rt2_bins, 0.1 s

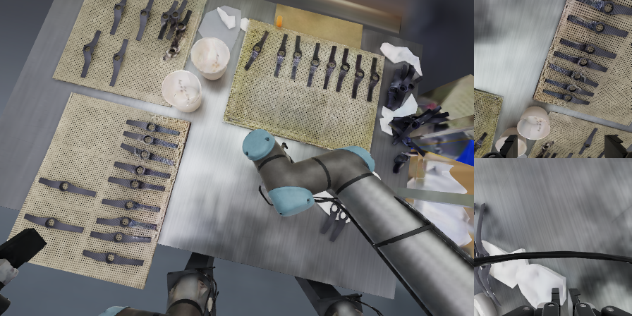R 481 -15 28, -15 -66 -74, 34 67 -66, 12. L 341 448 427, 46 13 -88, -30 95 -1, 88. Camera 450 236 583, 11 -3 -99, 20 -98 5

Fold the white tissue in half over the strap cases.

0 128 128 128 128 128 128 218 128 128 128 128 128 128 0
